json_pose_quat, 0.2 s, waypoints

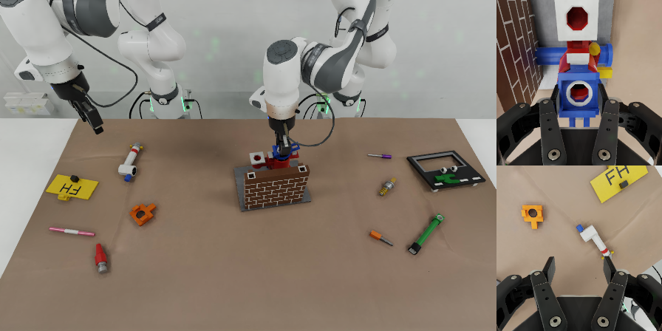R 481 -463 296, 0 -1 -100, -70 -72 1, 66. L 457 70 171, -3 9 -100, -99 -14 1, 46. Camera 1058 -40 876, -60 1 -80, 0 100 1
{"right": {"position": [0.481, -0.463, 0.296], "rotation": [0.007, 0.927, -0.376, 0.001], "gripper": 0.066}, "left": {"position": [0.457, 0.070, 0.171], "rotation": [0.027, -0.755, 0.654, 0.041], "gripper": 0.046}}

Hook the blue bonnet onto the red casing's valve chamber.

{"right": {"position": [0.480, -0.463, 0.296], "rotation": [0.005, 0.927, -0.376, 0.000]}, "left": {"position": [0.456, 0.065, 0.167], "rotation": [0.007, -0.759, 0.652, 0.009], "gripper": 0.006}}
